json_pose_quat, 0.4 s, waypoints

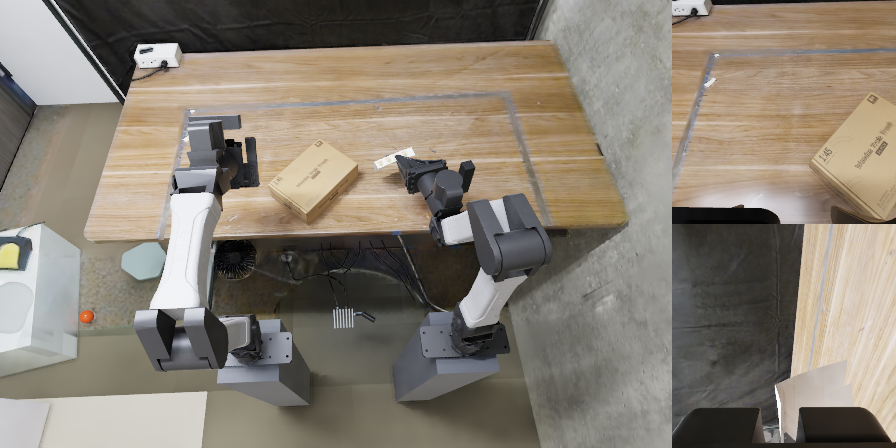R 430 -129 137, 97 22 -12, -11 -4 -99, 1. L 334 254 224, 74 2 -67, 0 -100 -2, 74. Camera -181 31 952, 47 0 -88, -4 -100 -2
{"right": {"position": [0.430, -0.129, 0.137], "rotation": [0.515, -0.590, 0.461, -0.417], "gripper": 0.001}, "left": {"position": [0.334, 0.254, 0.224], "rotation": [0.010, -0.914, 0.002, -0.405], "gripper": 0.074}}

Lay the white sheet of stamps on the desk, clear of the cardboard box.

{"right": {"position": [0.436, -0.165, 0.093], "rotation": [0.452, -0.532, 0.547, -0.462], "gripper": 0.000}, "left": {"rotation": [0.010, -0.915, 0.002, -0.404]}}
